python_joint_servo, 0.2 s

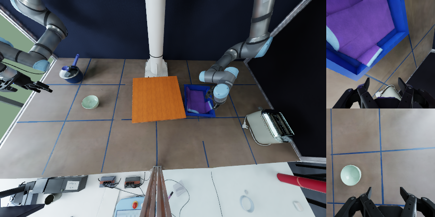R joints 91 -99 97 -89 138 2, 423 -826 201, -1 7 -100, -5 -100 -7, 87. L joints -53 -114 -97 -61 -105 99, 522 538 139, -14 54 -83, -67 56 48, 88. Camera 861 -1 815, -41 7 -91, 5 100 5
right.servo_j([1.591, -1.723, 1.698, -1.548, 2.406, 0.041])
right.gripper.move(0.087)
left.servo_j([-0.929, -1.987, -1.686, -1.067, -1.836, 1.736])
left.gripper.move(0.088)

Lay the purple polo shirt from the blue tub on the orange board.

left.servo_j([-0.816, -2.066, -1.702, -0.979, -1.743, 2.027])
